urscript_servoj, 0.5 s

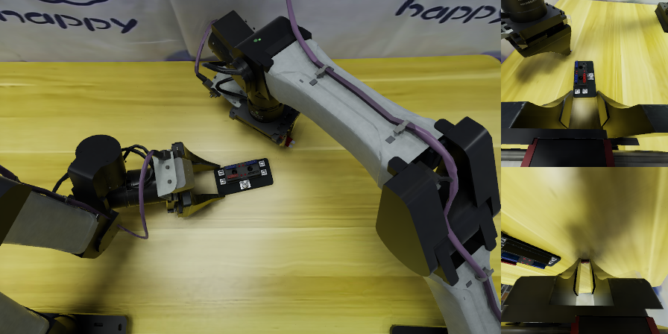R joints 40 143 122 -69 1 -19, 350 -33 13, 0 -1 -100, 86 -52 1, 18. L joints -19 113 20 67 56 22, 260 82 18, 21 -95 -24, -98 -22 0, 50. Camera 143 11 629, 23 2 -97, 3 -100 -1
servoj([0.7004, 2.4997, 2.1309, -1.2113, 0.0121, -0.3280]) # right
rq_move(203) # right
servoj([-0.3270, 1.9754, 0.3523, 1.1779, 0.9756, 0.3807]) # left
rq_move(109) # left

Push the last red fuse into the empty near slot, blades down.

servoj([0.7082, 2.3006, 2.0523, -1.0456, 0.0647, -0.3027]) # right
rq_move(243) # right
servoj([-0.3307, 1.9743, 0.3431, 1.1814, 0.9596, 0.3803]) # left
rq_move(153) # left
